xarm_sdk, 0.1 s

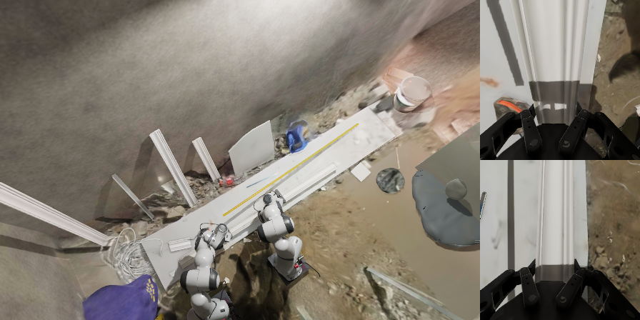R 385 -499 34, -1 -26 -97, -100 1 0, 79. L 392 60 37, 0 27 -96, -100 2 1, 79. Camera 0 -1 2371, 34 -19 -92, -55 -84 -3
right.set_servo_cartesian([385.3, -499.4, 34.4, 179.7, -14.9, -90.6])
right.set_gripper_position(756)
left.set_servo_cartesian([392.4, 60.1, 37.5, 179.6, 15.9, -91.3])
left.set_gripper_position(759)

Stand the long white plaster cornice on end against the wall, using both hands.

right.set_servo_cartesian([396.5, -495.9, 80.9, 179.8, -16.4, -89.7])
right.set_gripper_position(368)
left.set_servo_cartesian([395.4, 62.8, 68.5, 179.6, 14.1, -90.4])
left.set_gripper_position(372)
